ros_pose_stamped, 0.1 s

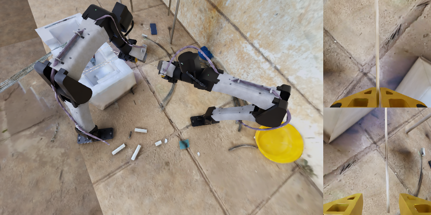R 271 -87 234, 66 52 -54, 74 -35 57, 32. L 357 58 231, 14 -36 -92, -84 45 -30, 1. Camera -82 24 702, 29 -13 -95, -15 -98 9
right_pose: {position: {x: 0.2711, y: -0.0867, z: 0.2338}, orientation: {x: 0.665, y: 0.571, z: 0.481, w: 0.019}}
right_gripper: {position: 0.0319}
left_pose: {position: {x: 0.3566, y: 0.0579, z: 0.2307}, orientation: {x: 0.487, y: -0.851, z: 0.195, w: 0.032}}
left_gripper: {position: 0.0015}

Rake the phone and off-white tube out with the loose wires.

right_pose: {position: {x: 0.2815, y: -0.0848, z: 0.2284}, orientation: {x: 0.665, y: 0.568, z: 0.484, w: 0.020}}
right_gripper: {position: 0.0322}
left_pose: {position: {x: 0.3566, y: 0.0579, z: 0.2308}, orientation: {x: 0.487, y: -0.851, z: 0.194, w: 0.032}}
left_gripper: {position: 0.0000}
